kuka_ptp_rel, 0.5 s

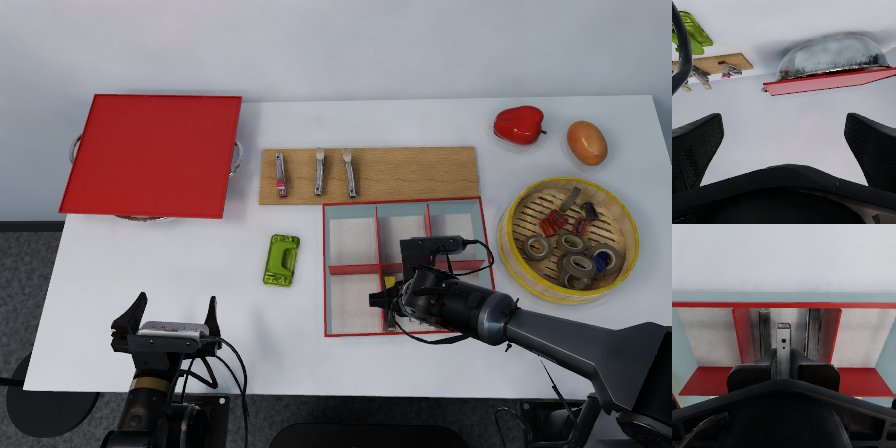R joints 57 95 -52 -16 45 65, 203 -65 66, 23 1 -97, -5 100 -1, 12. L joints -1 -1 1 3 25 2, 173 299 145, 93 3 -37, 2 99 12, 100. Camera 10 15 854, 38 6 -92, 2 -100 -5

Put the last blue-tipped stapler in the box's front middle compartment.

R: PTP_REL {A1 -0.14, A2 3.89, A3 3.38, A4 -2.86, A5 -6.96, A6 3.51}
R: GRIP(0.0)
